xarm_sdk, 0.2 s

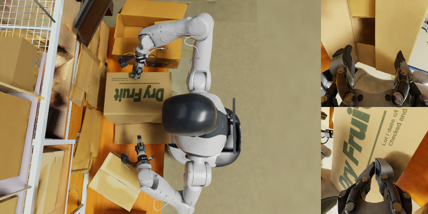R 367 -275 308, 28 72 -63, 37 -69 -62, 0. L 319 101 258, 25 -79 -56, 3 -57 82, 80. Camera 192 98 1485, 1 -17 -99, -100 -5 0
right.set_servo_cartesian([367.2, -274.7, 308.3, -135.4, -27.2, 3.9])
right.set_gripper_position(0)
left.set_servo_cartesian([319.3, 100.6, 258.1, 124.2, -6.7, 13.3])
left.set_gripper_position(564)

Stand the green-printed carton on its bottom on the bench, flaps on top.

right.set_servo_cartesian([365.8, -294.0, 301.5, -134.8, -26.2, 3.2])
left.set_gripper_position(562)
